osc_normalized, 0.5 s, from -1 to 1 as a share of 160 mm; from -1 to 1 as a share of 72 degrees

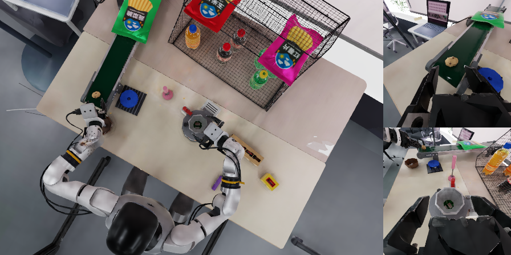R 379 -24 152, 16 83 -53, 98 -18 1, 81. L 270 391 108, 68 56 -47, 63 -78 -1, 50. Camera 263 -42 1268, 8 4 -100, 47 -88 0

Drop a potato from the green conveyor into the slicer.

[0.000, 0.000, 0.000, 0.000, 0.000, 0.000, -1.00, 0.109, 0.076, -0.060, 0.000, 0.000, 0.000, -0.24]
